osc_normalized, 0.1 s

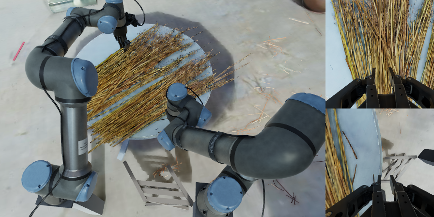R 331 -147 63, 0 0 -100, -82 -57 0, 21. L 747 167 159, 0 0 -100, -69 -72 0, 30. Camera -173 -137 1090, 51 4 -86, 9 -100 0

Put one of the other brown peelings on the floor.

[0.010, 0.075, -0.002, 0.000, 0.000, 0.000, 0.53, 0.000, 0.000, 0.000, 0.000, 0.000, 0.000, 0.31]
